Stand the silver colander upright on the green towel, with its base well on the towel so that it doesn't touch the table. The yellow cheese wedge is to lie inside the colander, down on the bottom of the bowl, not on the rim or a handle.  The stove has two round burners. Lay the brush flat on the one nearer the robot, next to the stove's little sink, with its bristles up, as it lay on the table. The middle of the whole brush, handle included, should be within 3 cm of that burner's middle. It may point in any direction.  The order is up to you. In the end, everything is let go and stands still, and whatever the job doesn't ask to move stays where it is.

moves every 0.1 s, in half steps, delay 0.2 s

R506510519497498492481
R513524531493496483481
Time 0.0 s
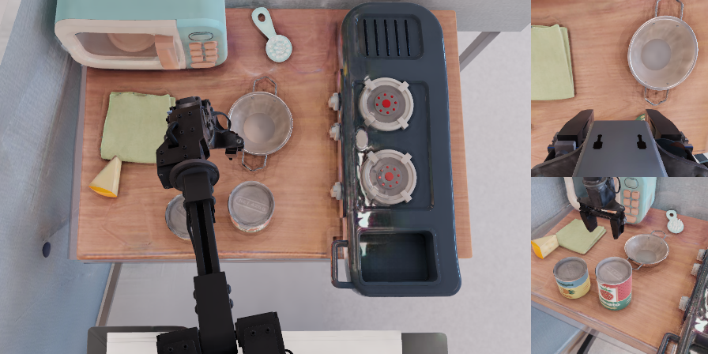C580 R489699294509599507401508507051

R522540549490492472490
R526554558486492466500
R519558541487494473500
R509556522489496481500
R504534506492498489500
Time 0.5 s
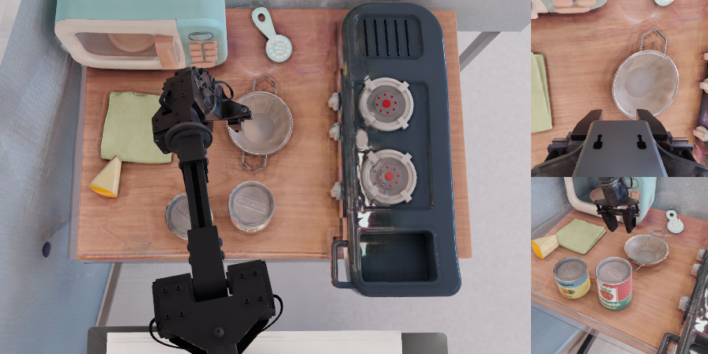C580 R494704305526596504403526502033

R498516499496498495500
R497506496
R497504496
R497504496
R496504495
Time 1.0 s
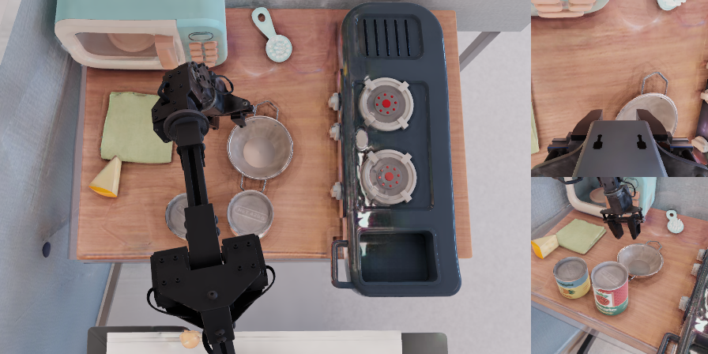C580 R495709307532595500405532500033

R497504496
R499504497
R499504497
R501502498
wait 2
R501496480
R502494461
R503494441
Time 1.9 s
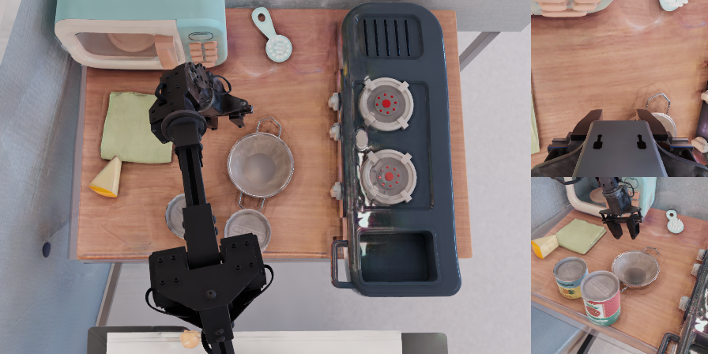C580 R495710307533595500405533500033

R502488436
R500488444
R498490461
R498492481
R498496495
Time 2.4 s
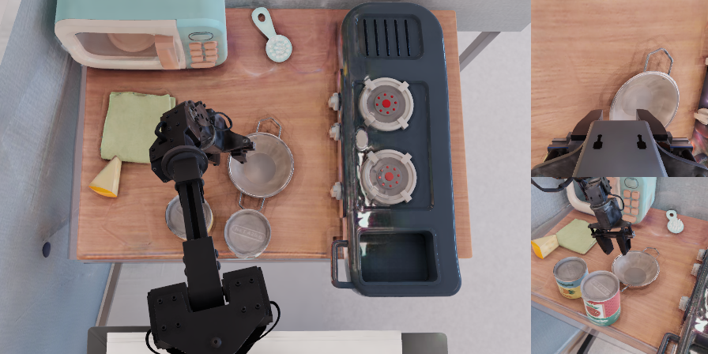C580 R496709293533594498406533500033

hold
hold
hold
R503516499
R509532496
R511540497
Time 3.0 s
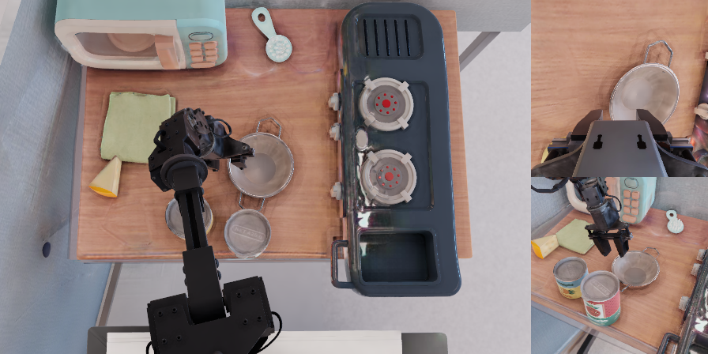C580 R495709292533594500406533500033

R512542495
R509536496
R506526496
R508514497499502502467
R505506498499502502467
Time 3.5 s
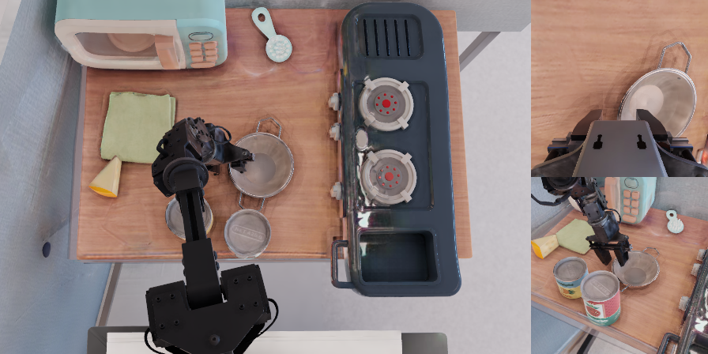C580 R495716291533595502405533499033

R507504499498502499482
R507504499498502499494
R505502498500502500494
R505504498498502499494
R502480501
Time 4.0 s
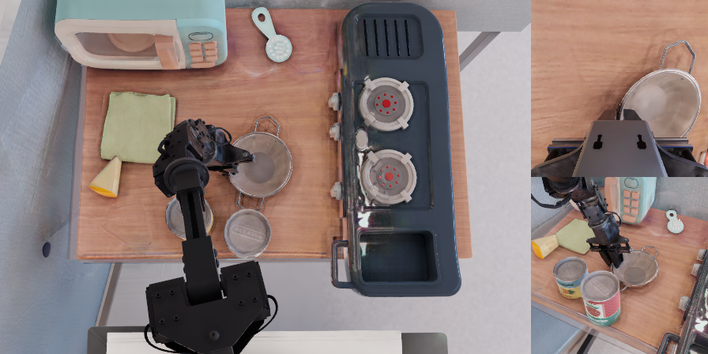C580 R496717291532595502405532499007

R496458503
R493448505
R492448503
R490466506
R492482507
R494490504
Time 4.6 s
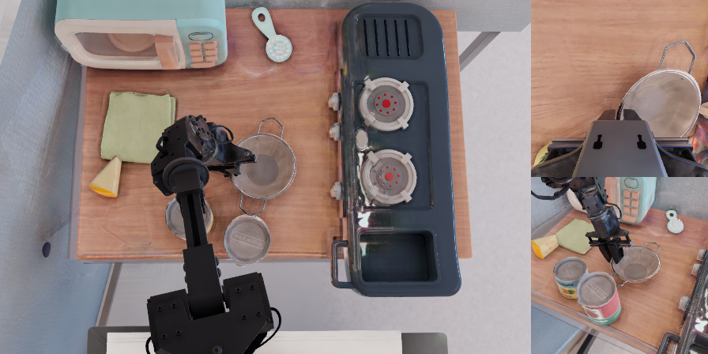C580 R496711290534594498406534500007

R494492504
R495490504
R495490504
R496494503
R497496501
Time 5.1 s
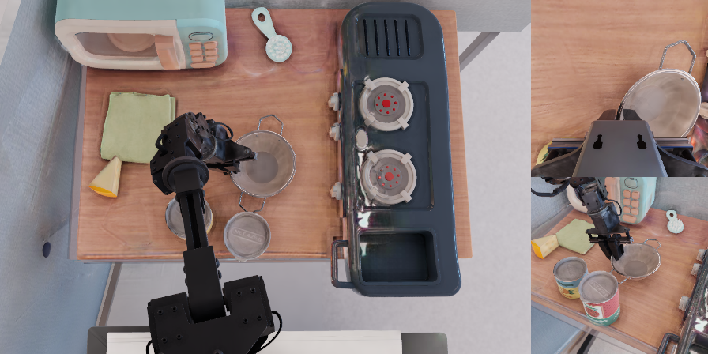C580 R496710290534594499406534500007

hold
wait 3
R481496506502496501494
R465492511500494500494
R429494520500488500494
R400500528500482500494
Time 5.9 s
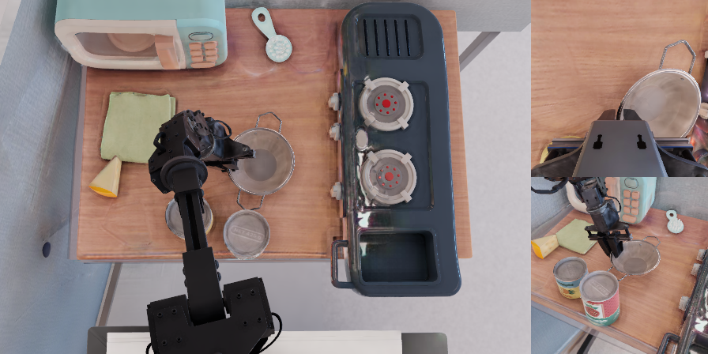C580 R495708291534594500406534500007

R383506527498476499494
R378510527498476499494
R383512526500478500494
R392518523498478499494
R408526518498482499494
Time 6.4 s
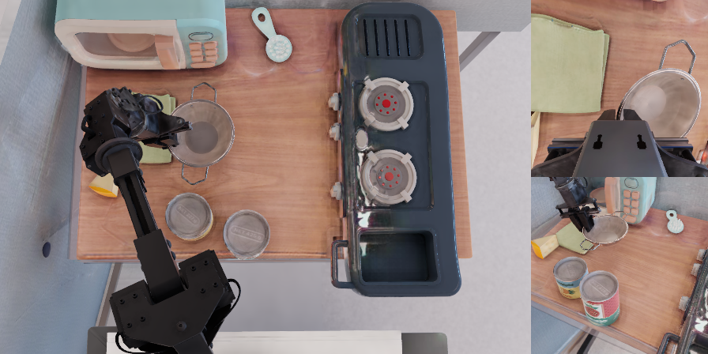C580 R472706300532594506407533486007

R420532515498486499494
R445542506496490498494
R465548502498494499494
R485542499
R494532499
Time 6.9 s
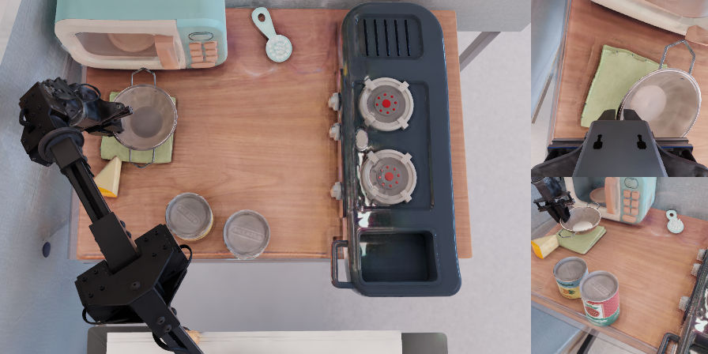C580 R453711304532594509409533476007

R497518501500500500520
R497512501500500500520
R497506501500500500514
R498506499
R500508500
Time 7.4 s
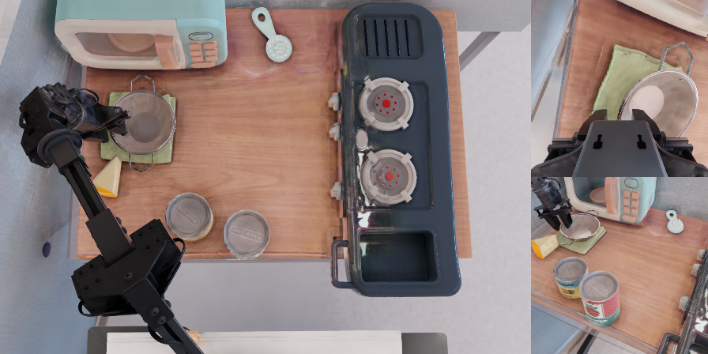C580 R452715304532594508409533475025

R500508500
R500506500
hold
hold
hold
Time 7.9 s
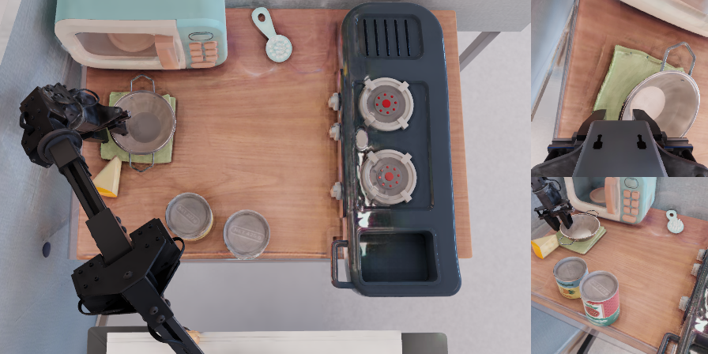C580 R452715304532594508409533475025

hold
R498482499
R497460496
R497452480501512507500
R495448466503524515500
R500458462504532518523
R504478453502536519523
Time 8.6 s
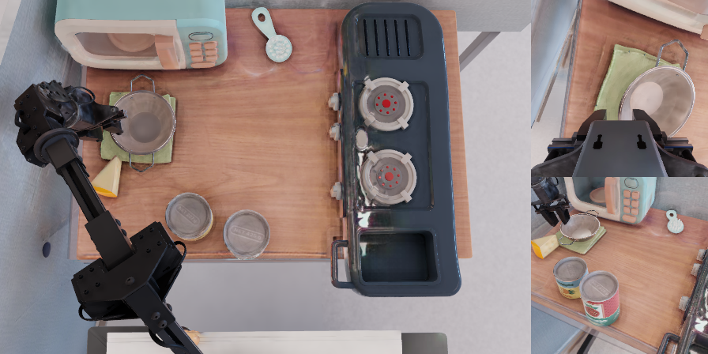C580 R451710303529596508407530480025

R504490453501538521513
R504490457500540522500
R506492458500538522500
R509496457501540521500
R508502463500534518500
